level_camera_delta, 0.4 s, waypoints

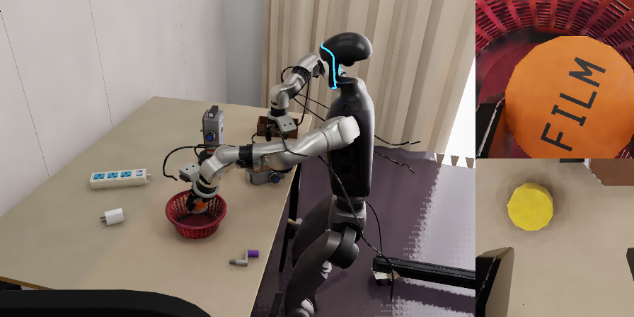R 134 659 1236, 1 100 3, -92 2 -38, 59. L -117 691 908, -30 89 34, 72 -2 69, 54. Camera 756, 0 51 86, 100 0 0

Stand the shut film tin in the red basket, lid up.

R500500500500500500501 L496531498500499502459
